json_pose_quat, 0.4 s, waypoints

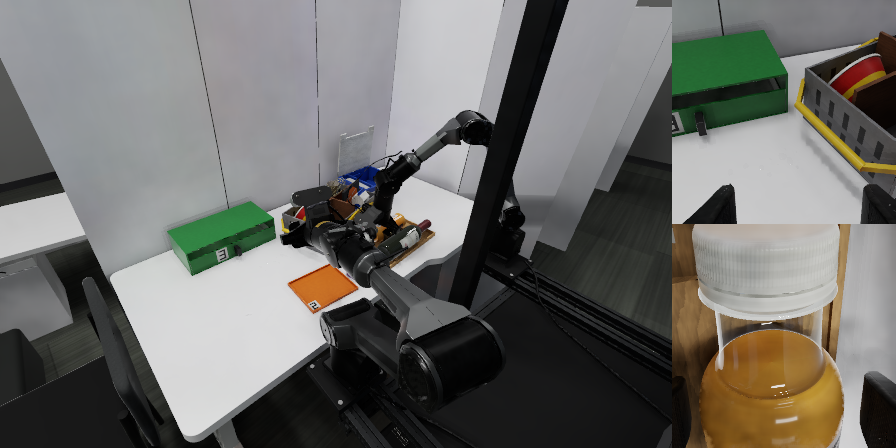R 296 -97 38, 21 -17 -96, 98 6 21, 68. L 217 239 245, 87 -27 -41, -29 -96 1, 49. Camera -306 599 662, 64 -55 -54, -65 -76 0
{"right": {"position": [0.296, -0.097, 0.038], "rotation": [0.136, 0.685, 0.716, 0.014], "gripper": 0.068}, "left": {"position": [0.217, 0.239, 0.245], "rotation": [0.084, 0.831, -0.123, 0.537], "gripper": 0.049}}

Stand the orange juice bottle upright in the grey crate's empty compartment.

{"right": {"position": [0.296, -0.097, 0.037], "rotation": [0.136, 0.685, 0.716, 0.015], "gripper": 0.028}, "left": {"rotation": [0.084, 0.831, -0.122, 0.536], "gripper": 0.050}}
